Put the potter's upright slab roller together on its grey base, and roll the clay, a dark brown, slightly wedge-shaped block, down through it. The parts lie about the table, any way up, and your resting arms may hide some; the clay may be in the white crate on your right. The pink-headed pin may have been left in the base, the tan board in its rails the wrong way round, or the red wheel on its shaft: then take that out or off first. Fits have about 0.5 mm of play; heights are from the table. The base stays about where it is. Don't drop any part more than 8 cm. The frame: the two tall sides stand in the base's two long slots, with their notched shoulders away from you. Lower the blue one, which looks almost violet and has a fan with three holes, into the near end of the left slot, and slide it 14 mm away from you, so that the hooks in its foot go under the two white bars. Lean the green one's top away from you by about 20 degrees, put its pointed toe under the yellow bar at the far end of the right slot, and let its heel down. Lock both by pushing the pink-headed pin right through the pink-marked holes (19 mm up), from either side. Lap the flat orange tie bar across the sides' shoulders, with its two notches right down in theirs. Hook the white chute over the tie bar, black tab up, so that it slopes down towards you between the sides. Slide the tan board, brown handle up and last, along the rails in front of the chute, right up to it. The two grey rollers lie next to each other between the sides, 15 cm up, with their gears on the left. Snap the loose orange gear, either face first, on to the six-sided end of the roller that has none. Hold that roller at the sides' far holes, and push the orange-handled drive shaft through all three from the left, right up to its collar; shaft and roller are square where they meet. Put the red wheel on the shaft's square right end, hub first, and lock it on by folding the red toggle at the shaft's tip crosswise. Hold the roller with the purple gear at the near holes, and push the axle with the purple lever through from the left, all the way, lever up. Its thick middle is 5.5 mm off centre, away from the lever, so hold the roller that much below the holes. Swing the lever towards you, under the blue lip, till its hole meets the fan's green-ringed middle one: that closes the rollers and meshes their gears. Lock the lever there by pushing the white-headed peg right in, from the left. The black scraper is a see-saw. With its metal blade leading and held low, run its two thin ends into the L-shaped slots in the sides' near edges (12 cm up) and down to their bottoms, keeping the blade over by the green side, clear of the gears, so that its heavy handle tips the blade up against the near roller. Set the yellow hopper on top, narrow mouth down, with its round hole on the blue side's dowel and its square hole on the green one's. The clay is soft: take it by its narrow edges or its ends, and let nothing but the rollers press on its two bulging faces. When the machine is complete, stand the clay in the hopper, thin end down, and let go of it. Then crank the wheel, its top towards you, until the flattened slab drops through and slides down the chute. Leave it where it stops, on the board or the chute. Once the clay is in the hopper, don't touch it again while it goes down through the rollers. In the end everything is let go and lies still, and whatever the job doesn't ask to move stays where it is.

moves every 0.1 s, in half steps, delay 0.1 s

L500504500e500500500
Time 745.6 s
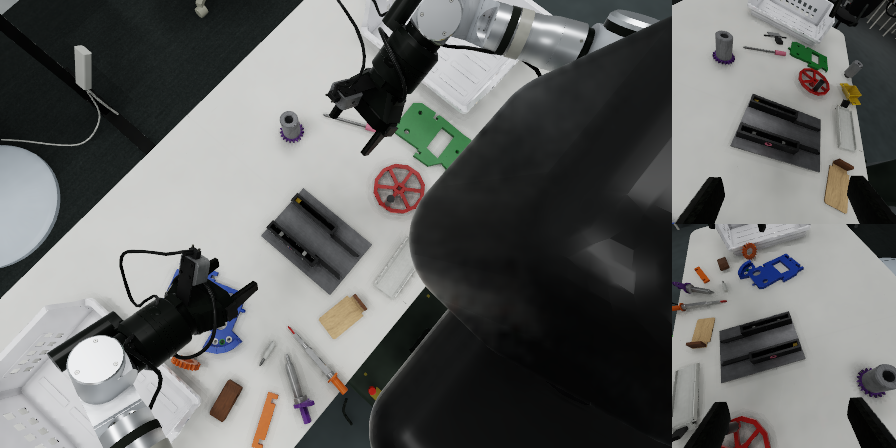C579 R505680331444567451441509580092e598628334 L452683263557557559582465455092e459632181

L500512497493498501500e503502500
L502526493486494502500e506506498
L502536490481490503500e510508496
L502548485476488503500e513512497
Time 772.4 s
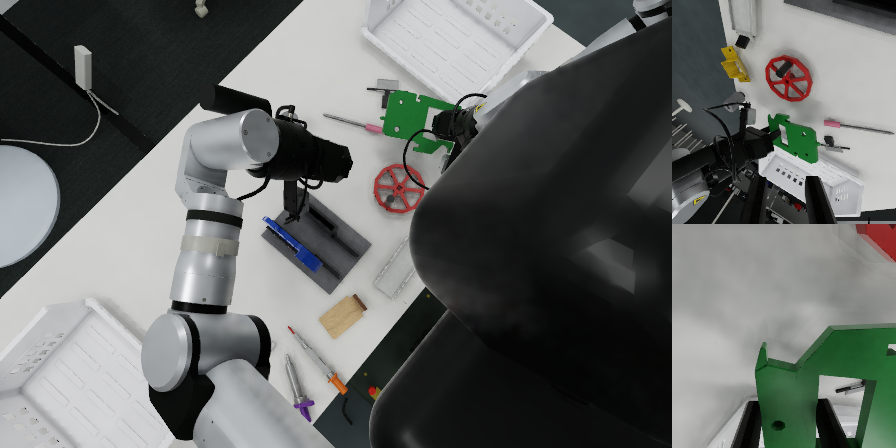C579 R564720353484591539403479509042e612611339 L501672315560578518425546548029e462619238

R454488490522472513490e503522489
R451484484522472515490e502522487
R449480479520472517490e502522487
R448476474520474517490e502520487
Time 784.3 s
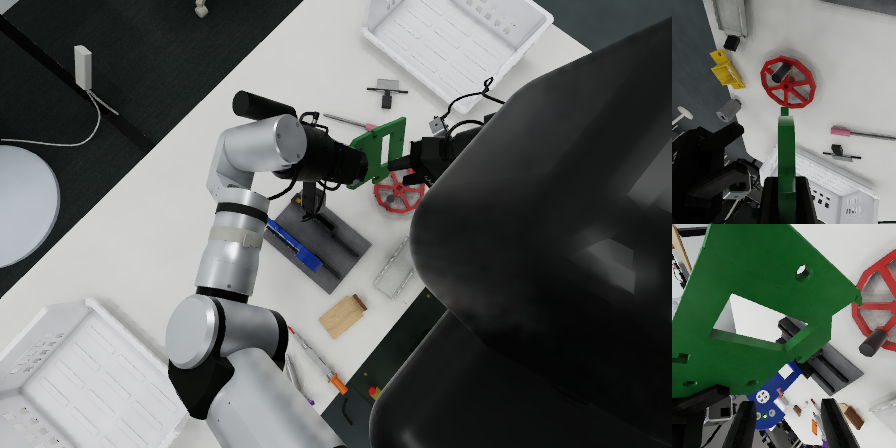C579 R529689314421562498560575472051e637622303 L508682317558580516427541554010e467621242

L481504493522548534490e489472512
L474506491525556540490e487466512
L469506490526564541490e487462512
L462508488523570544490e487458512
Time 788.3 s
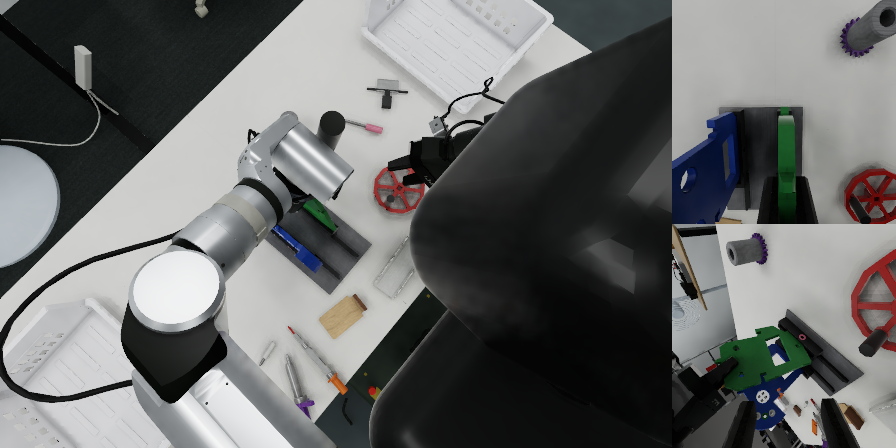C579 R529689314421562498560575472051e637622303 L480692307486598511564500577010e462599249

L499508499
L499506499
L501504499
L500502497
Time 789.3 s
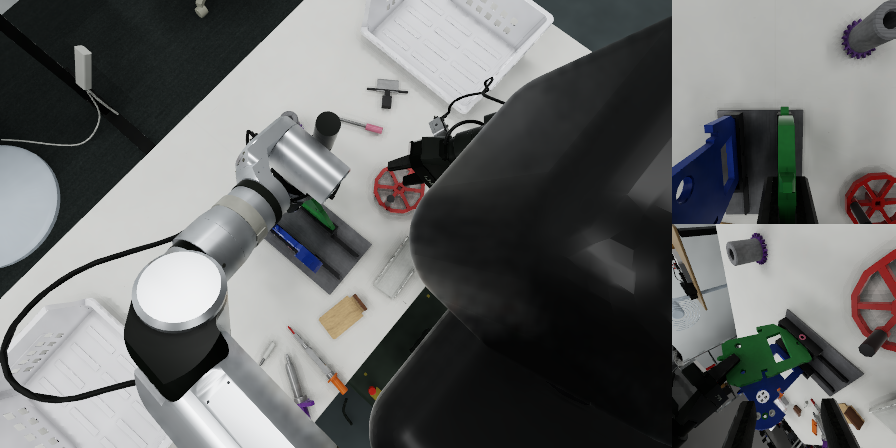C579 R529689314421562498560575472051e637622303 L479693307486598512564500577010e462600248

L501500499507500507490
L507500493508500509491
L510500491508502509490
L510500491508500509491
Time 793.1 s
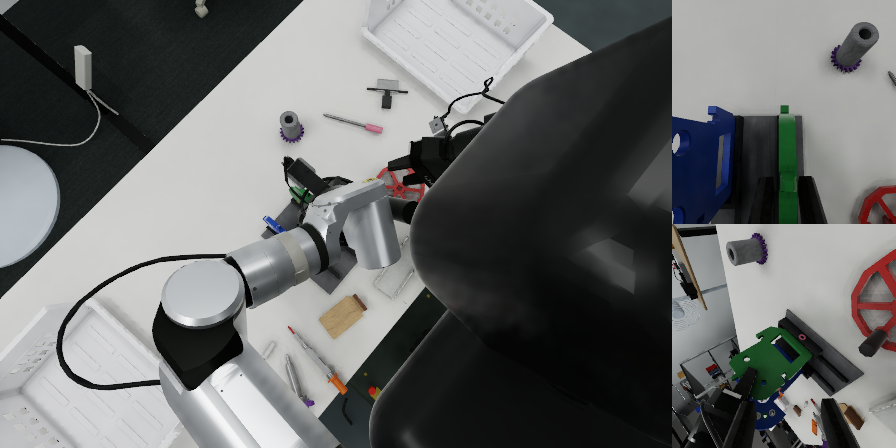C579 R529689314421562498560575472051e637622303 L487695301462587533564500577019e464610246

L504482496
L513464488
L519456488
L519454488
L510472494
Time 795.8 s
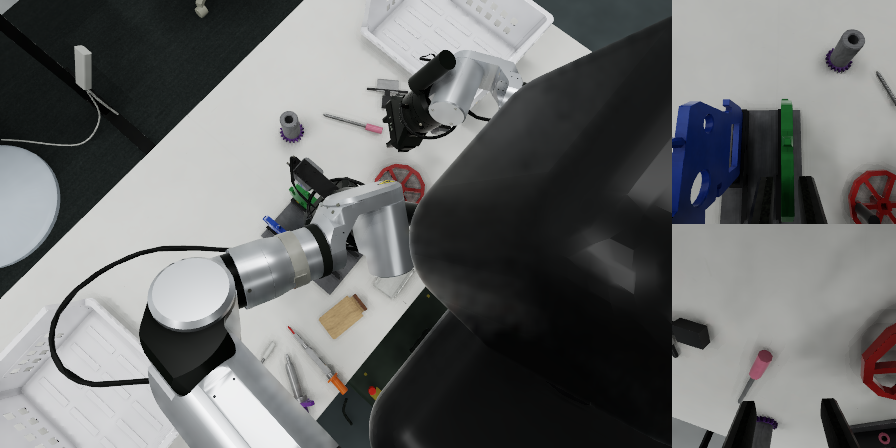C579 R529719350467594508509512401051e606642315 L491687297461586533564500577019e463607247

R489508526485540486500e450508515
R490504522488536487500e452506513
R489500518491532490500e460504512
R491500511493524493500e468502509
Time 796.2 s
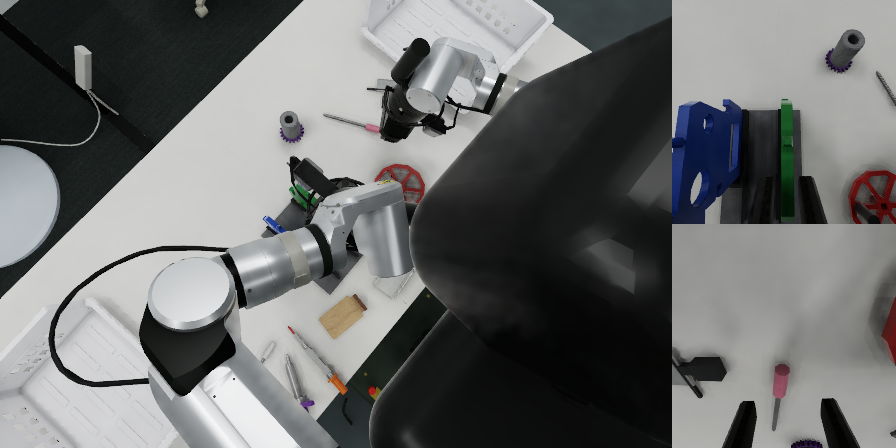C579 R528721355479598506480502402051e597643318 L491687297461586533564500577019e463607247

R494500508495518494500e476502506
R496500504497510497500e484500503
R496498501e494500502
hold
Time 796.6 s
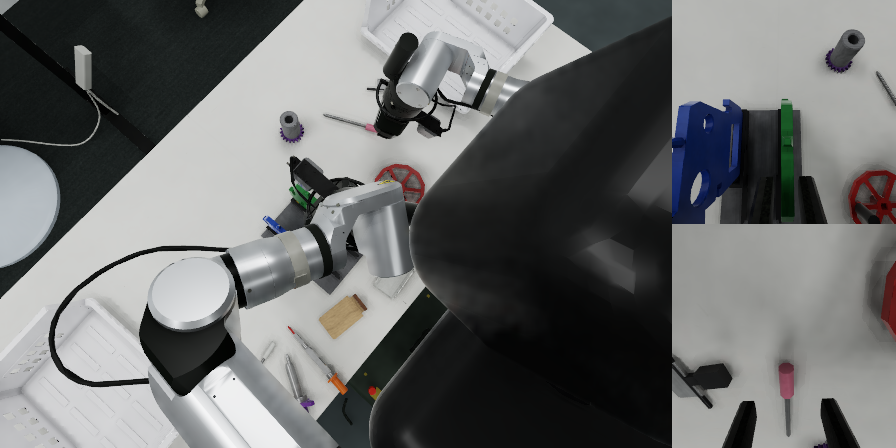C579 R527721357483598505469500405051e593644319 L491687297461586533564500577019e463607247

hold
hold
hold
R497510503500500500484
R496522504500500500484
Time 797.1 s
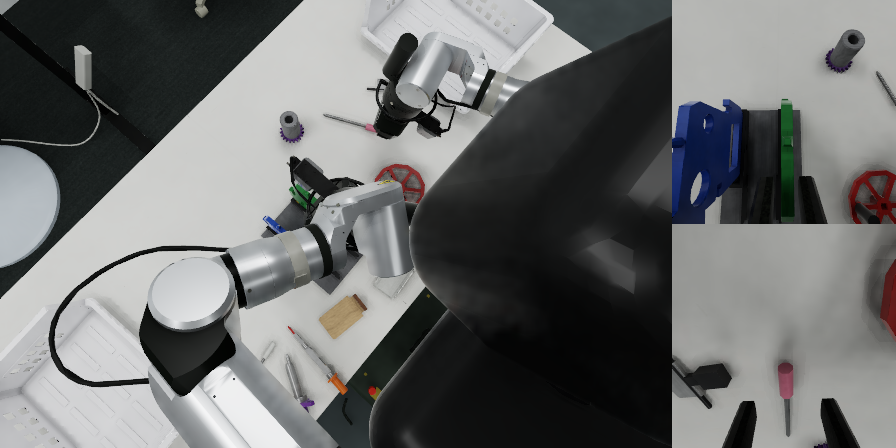C579 R527722357483598505469500405047e592644319 L491687297461586533564500577019e463607247

R494530502500500500491
R494522500
R496522498
R496526501
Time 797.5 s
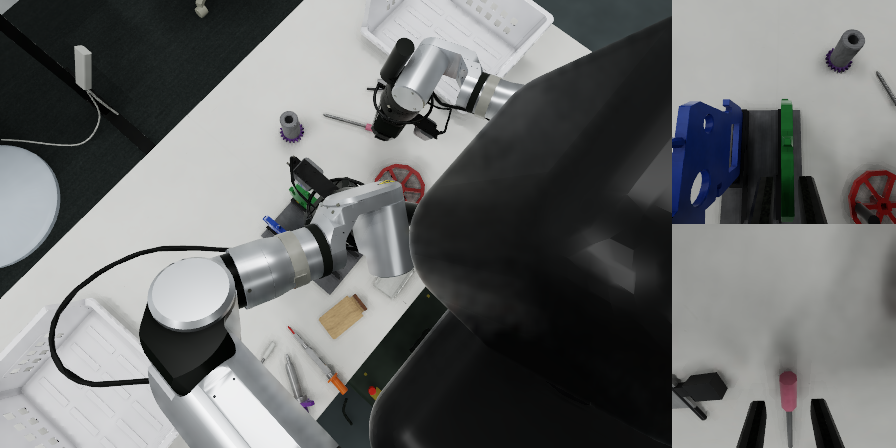C579 R526726358483598506469500405035e590644319 L491687297461586533564500577019e463607247

R494530500
R496518498
R496518498
R496526501
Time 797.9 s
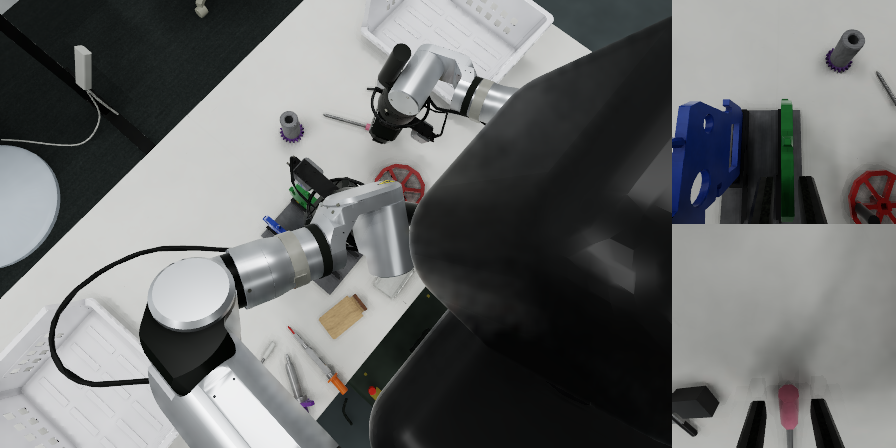C579 R525731358483598506469500405035e587645318 L491687297461586533564500577019e463607247

R497518500499500499464
R497506497499500499464
R499500499500500500479
R500502497500500500485
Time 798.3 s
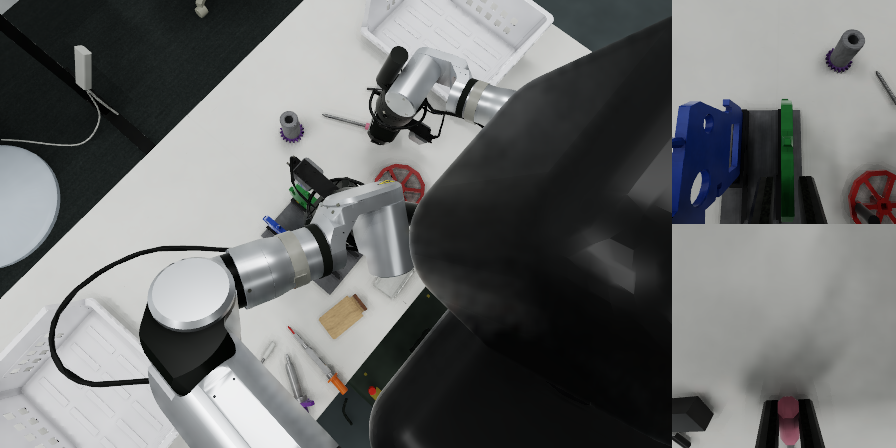C579 R525733358483598506469500405016e585645318 L491687297461586533564500577019e463607247

R501502499500500500485
R501502499500500500485
R501480499
R501458499
R501420504
R501394504
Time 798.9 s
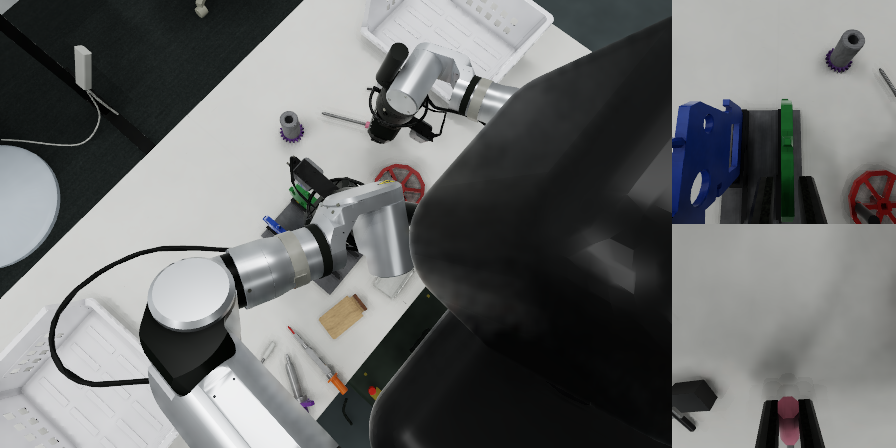C579 R525727357484599505469500405016e587644319 L491687297461586533564500577019e463607247

R500430506
R502480506
R506502500
hold
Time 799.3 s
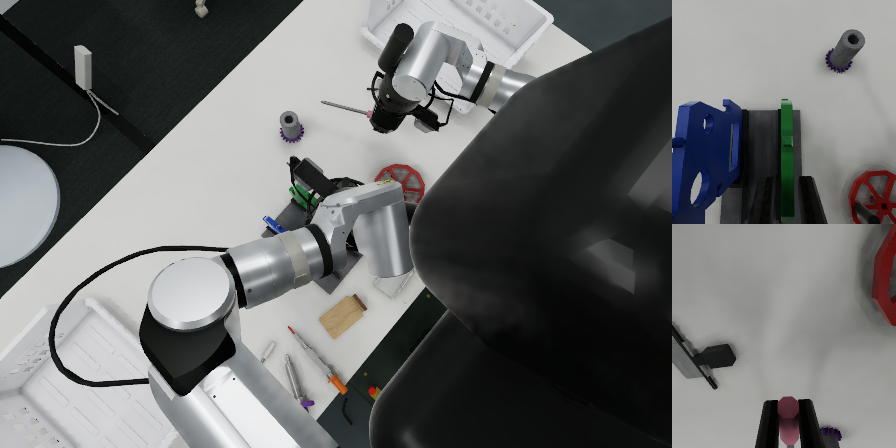C579 R525716358483598506469500405016e591643321 L491687297461586533564500577019e463607247

hold
L503488495500500497500e492496494
L507464483500504494500e480490483
L505458479500504494500e474488480
L501478489e487494488
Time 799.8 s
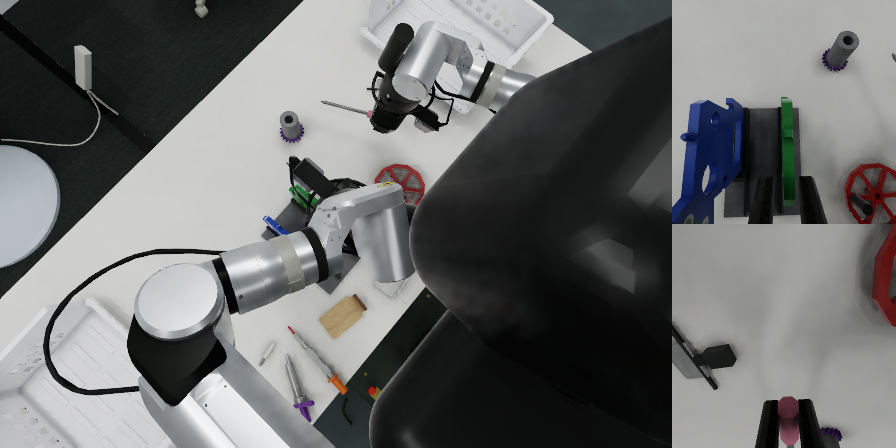C579 R525716358483598506469500405016e592643321 L491681295464587534565497576019e460605245

L502496496
hold
L503502497
L503504497
L503504497
hold
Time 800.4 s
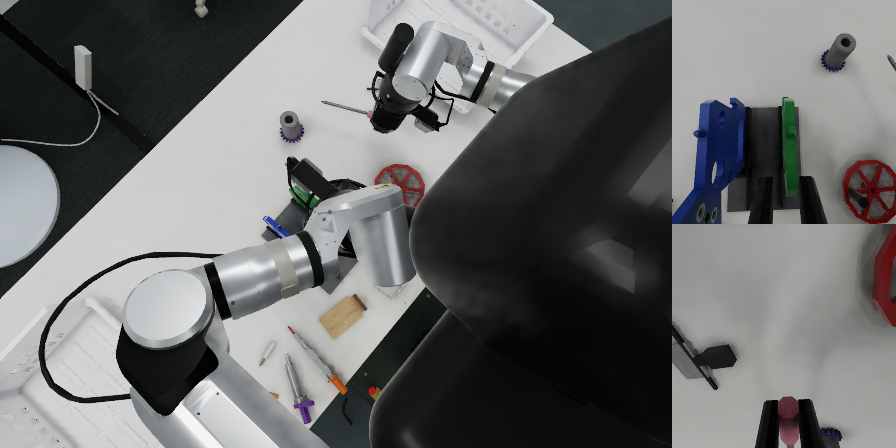C579 R525716358483598506469500405016e592643321 L491680295464587534565497576019e459605244

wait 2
L502508487500502497500e494508490
L514522455499506490500e480532462
L530536417498510480500e468558424
L545536388499510474500e465570397
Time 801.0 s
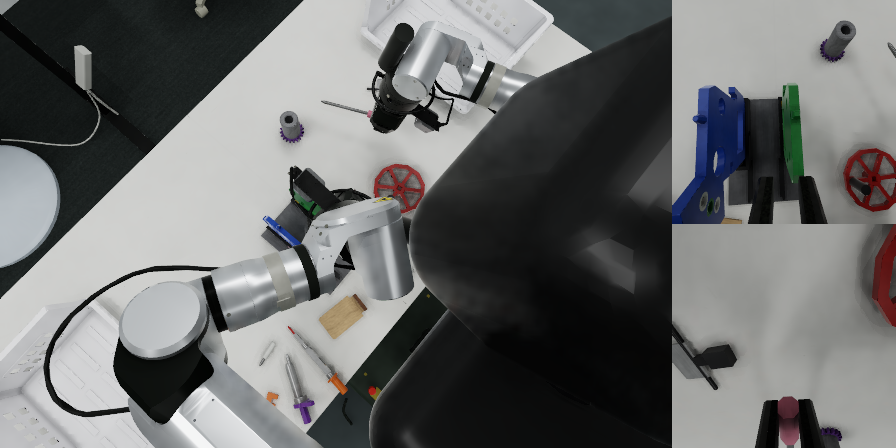C579 R525716358483598506469500405016e592643321 L494683289470589535568494573019e457609238

L551524383502508472500e471566386
L547510399502506475500e482552396
L531502432501502483500e490532429
L513500472501500492500e496512469
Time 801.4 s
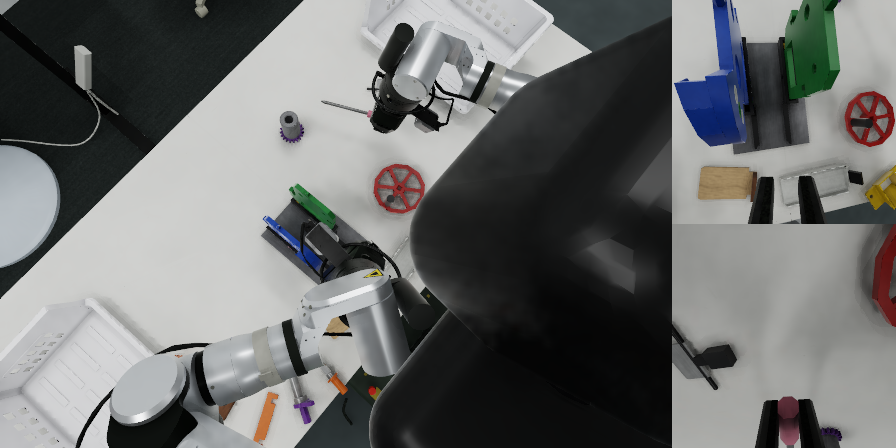C579 R525716358483598506469500405016e592643321 L503687269488592538570481568019e452621220

L502500493
hold
hold
hold
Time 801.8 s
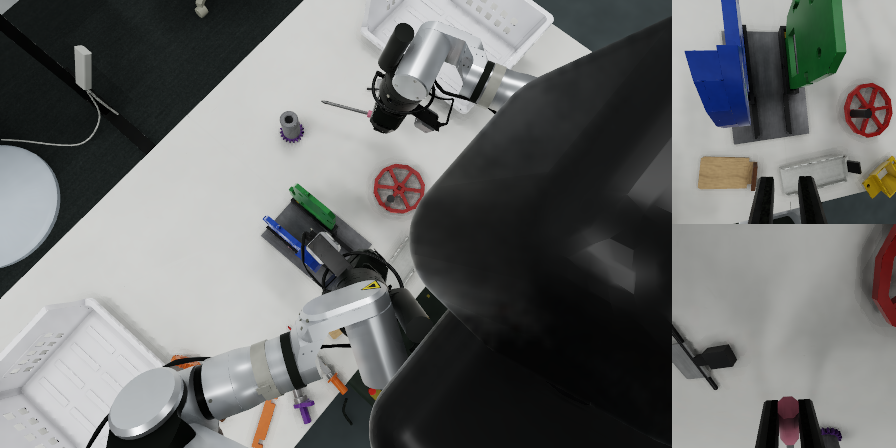C579 R525716358483598506469500405016e591643321 L504687266490592538570479568019e451622216

R497500497500496500490e500500500
R491506487500488500490e496500501
R482512476497476500490e490498504
R474516467497464500490e485498508
R468518461499456501490e481496509
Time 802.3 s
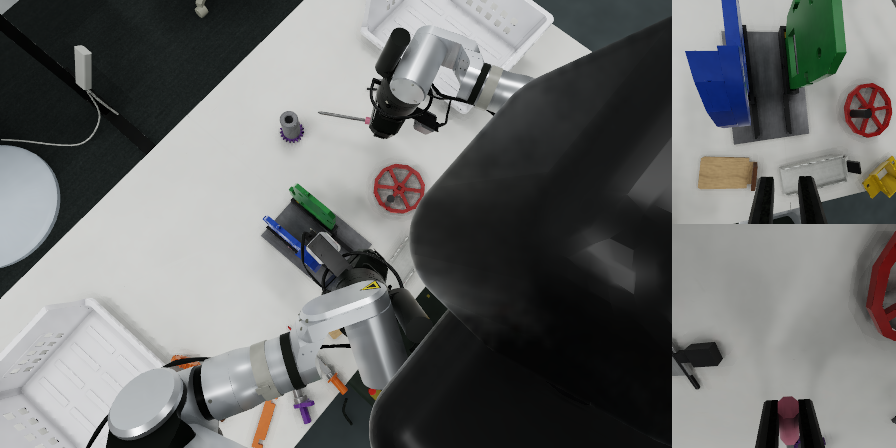C579 R523718354483599502482499402016e590642321 L504687266490592538570479568019e451622216

R469522456497448503490e480496510
R472524453497444503490e477494510
R474524453500444503490e475494511
R476524455500442503490e475492511
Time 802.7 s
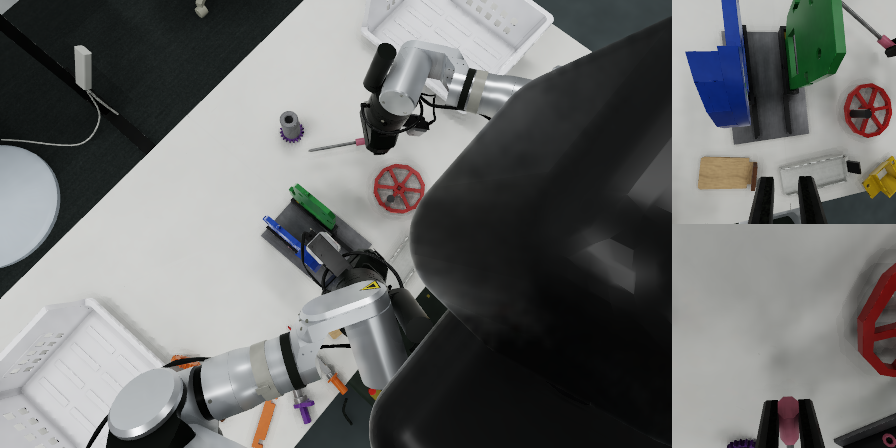C579 R517723345482598493521497402016e586642323 L504687266490592538570479568019e451622216

R483522459500444503490e475492511
R486520467501448504490e477492510
R490518471503452503490e478492509
R493516477501458501490e478492509
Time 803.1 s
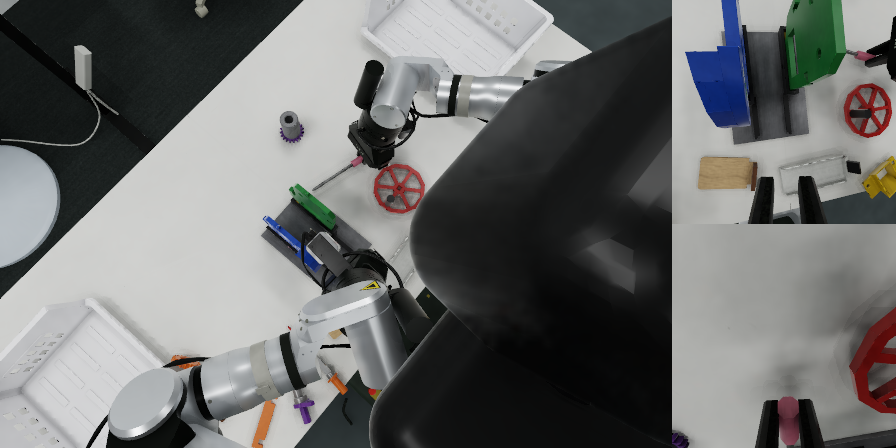C579 R515728336484598486559498419016e582640325 L504687266490592538570479568019e451622216

R494512484500466503490e483494507
R496510490501476501490e488496505
R498506494501486501490e493496504
R496500498e497498503
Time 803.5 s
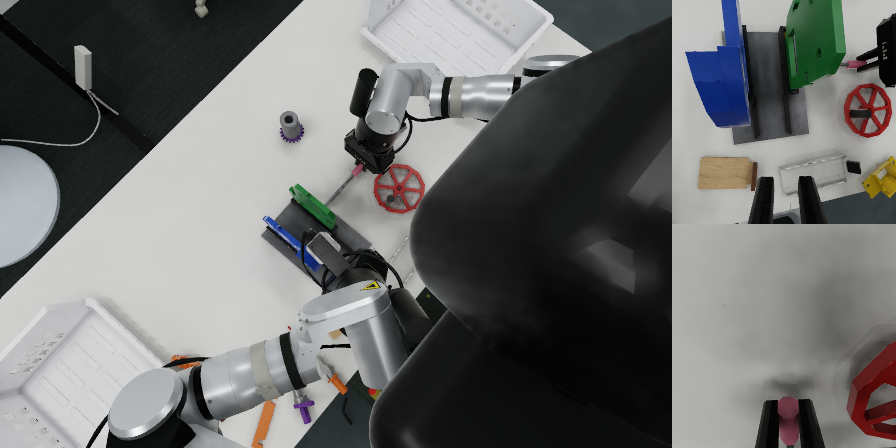C579 R514731333486598483575499434016e579639326 L504687266490592538570479568019e451622216

hold
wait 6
R497500497
R496500493
R495500491501502499490
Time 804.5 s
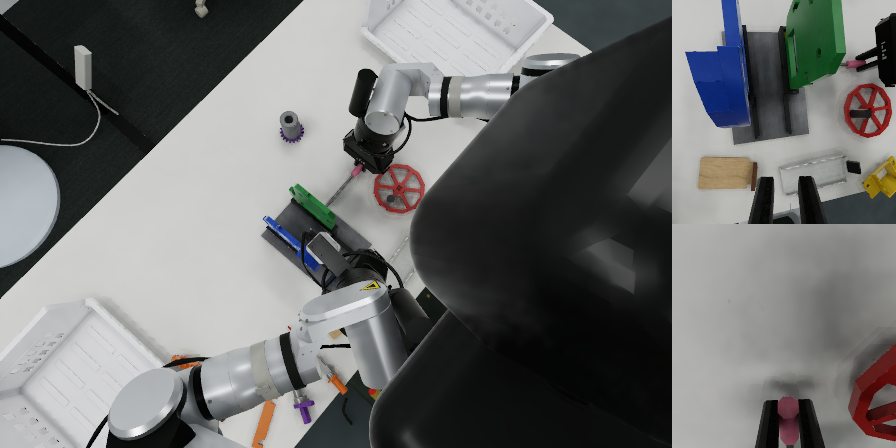C579 R514731333486598484576500435016e579639326 L504687266490592538570479568019e451622216

R494500490
R494500490
R494500490
R494500490
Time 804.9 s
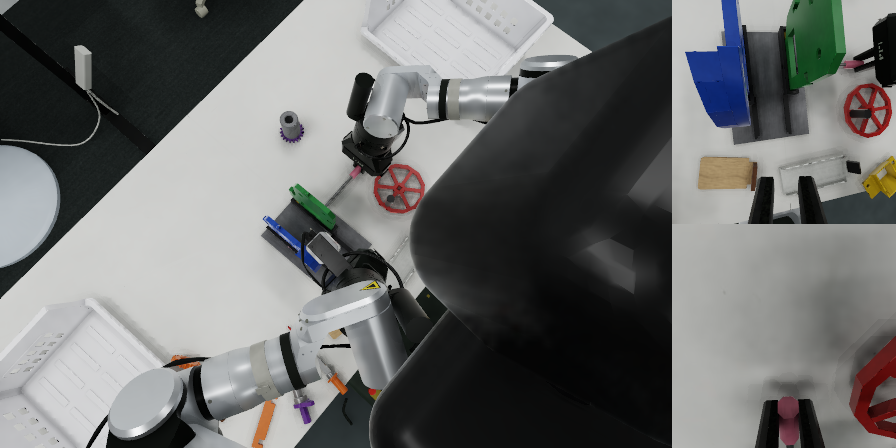C579 R513731331486598484575500434016e578639326 L504687266490592538570479568019e451622216

R492500491
R492498491
R493500493
R492500491
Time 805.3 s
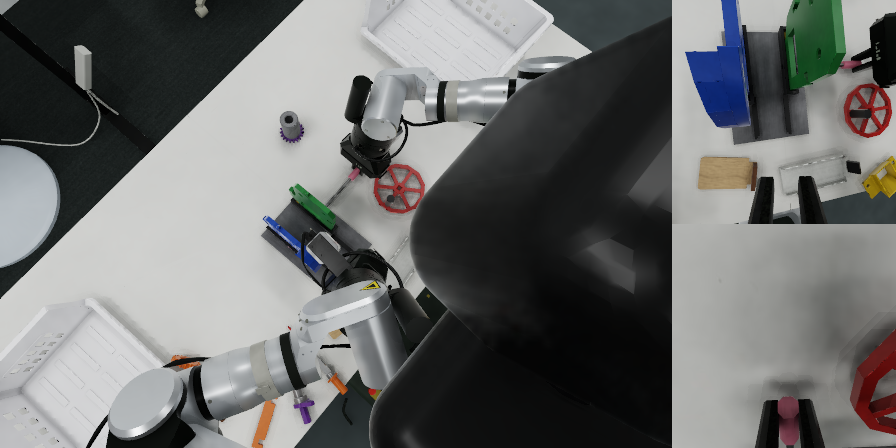C579 R512731330487598484575500434016e578640326 L504687266490592538570479568019e451622216

R492500491
R492500491
R491498490
R492498491
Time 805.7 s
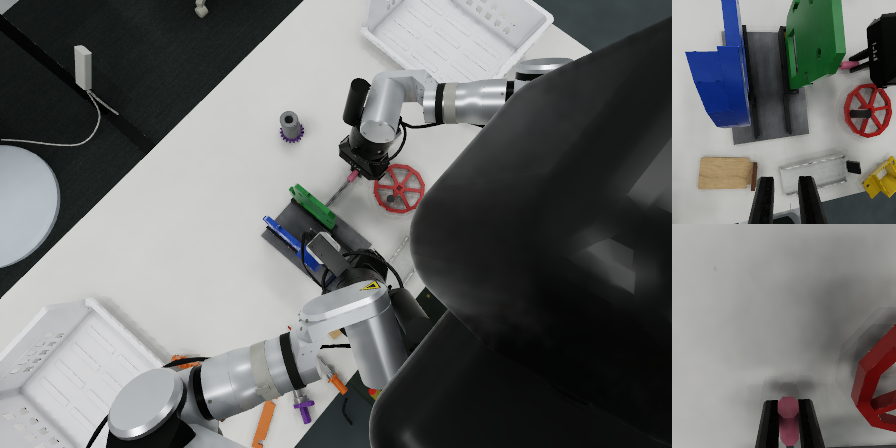C579 R511731329487598484575500434016e577640325 L504687266490592538570479568019e451622216

R492498491
R492500491
R491500490
R492500491
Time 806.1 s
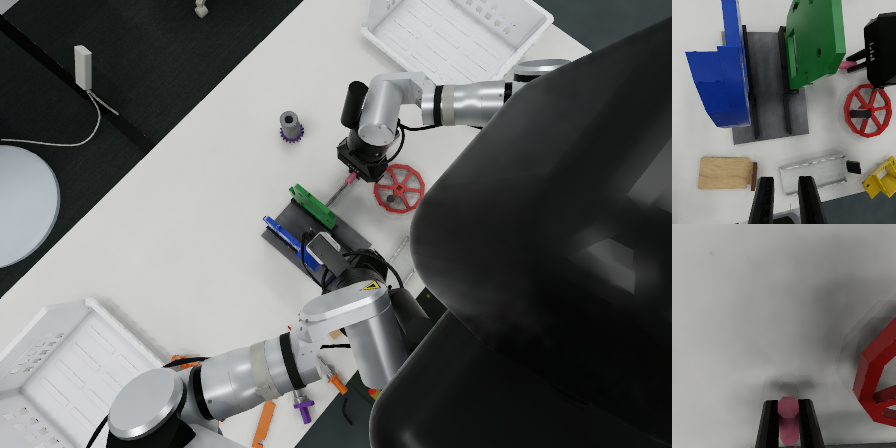C579 R510731328487598484575500434016e577640325 L504687266490592538570479568019e451622216

R493500493
R493498493
R492498491
R491500490
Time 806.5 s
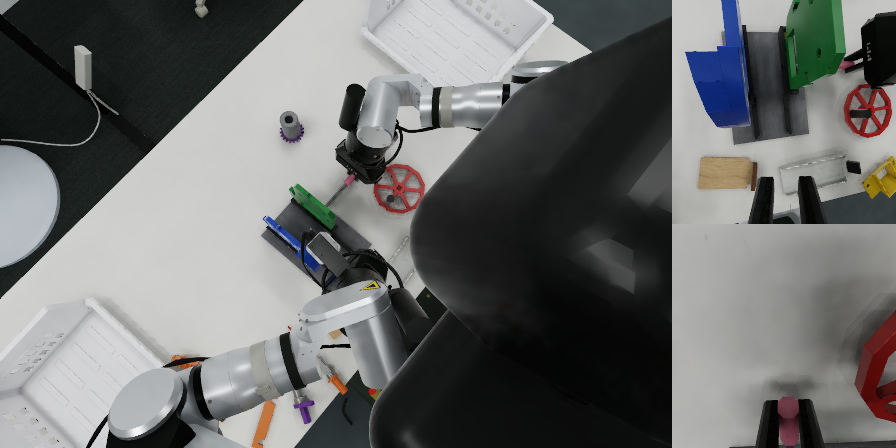C579 R509731327487598484575500434016e576641324 L504687266490592538570479568019e451622216

R491500490
R493500493
R493500493
R492500491
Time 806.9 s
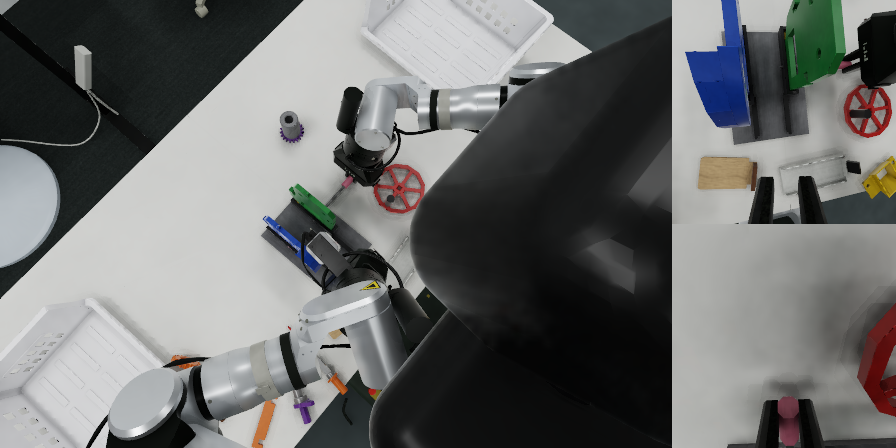C579 R508731325487598484575500434016e575641324 L504687266490592538570479568019e451622216

R492498491
R493498493
R493500493
R492500491
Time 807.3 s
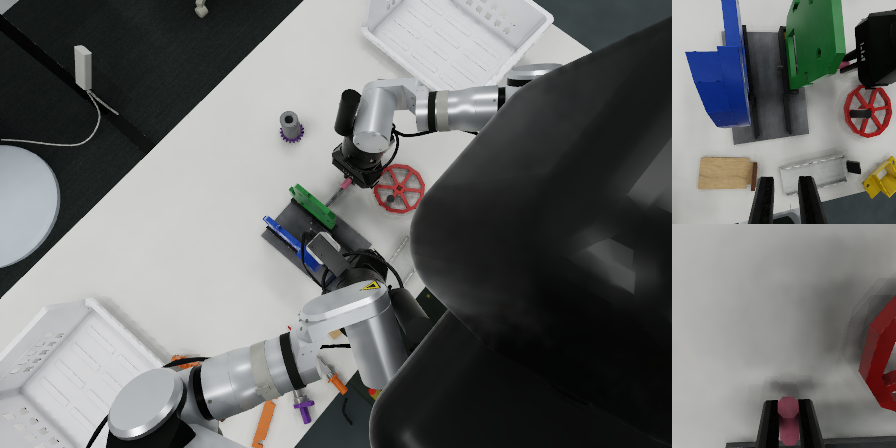C579 R507731324487598484575500434016e574641323 L504687266490592538570479568019e451622216

R492500491
R492500491
R492500491
R493500493
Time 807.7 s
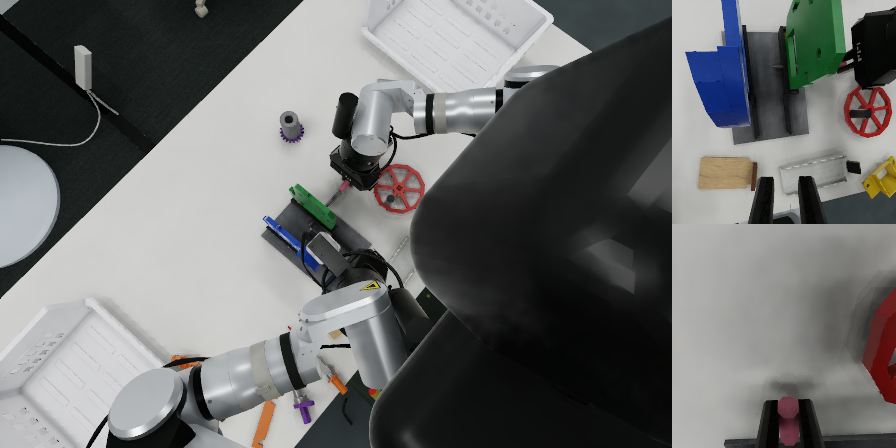C579 R506731323486598484575500434016e574641323 L504687266490592538570479568019e451622216

R493500493
R493500493
R493498493
R493498493
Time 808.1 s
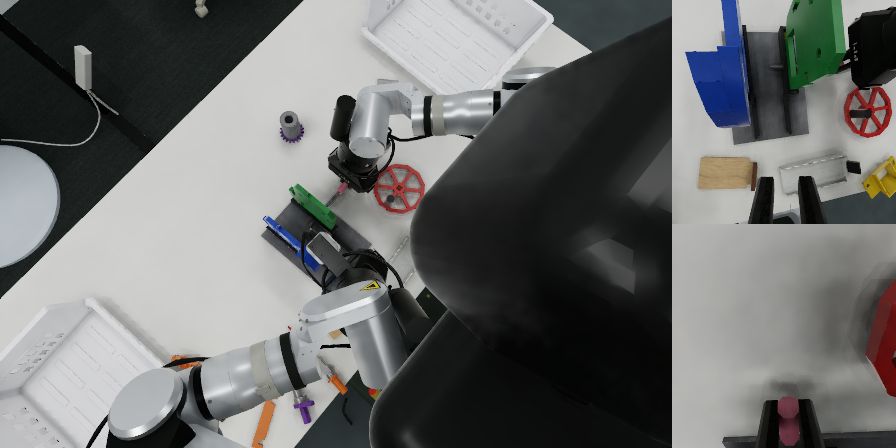C579 R505731322487598484575500434016e573642323 L504687266490592538570479568019e451622216

R493500493
R492500491
R492500491
R492500491
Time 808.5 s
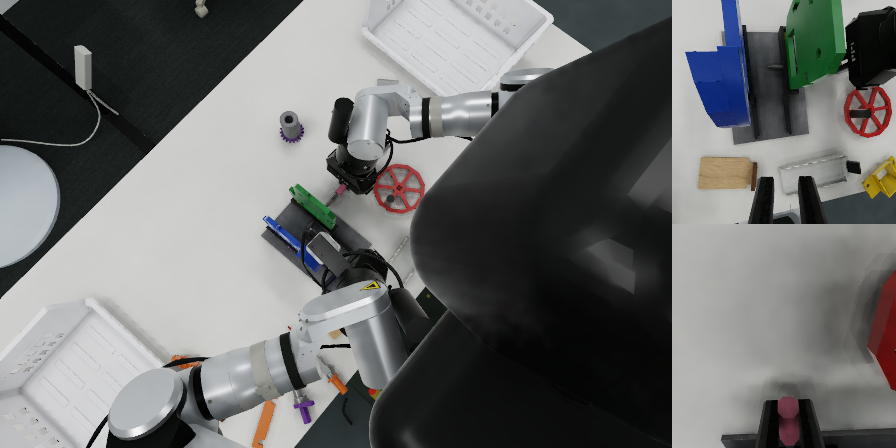C579 R504731321487598484575500434016e572642322 L504687266490592538570479568019e451622216

R492500491
R493500493
R493500493
R493500493
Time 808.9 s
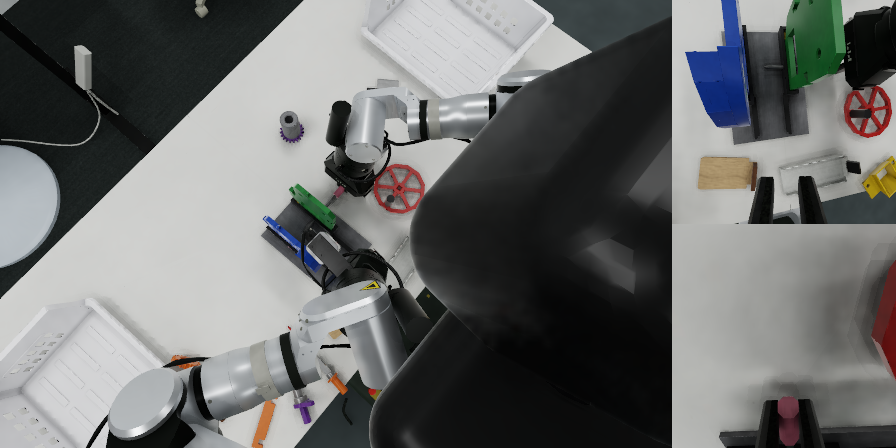C579 R503731319486598484576500434016e571642322 L504687266490592538570479568019e451622216

R493500493
R493500493
R493500493
R493500493
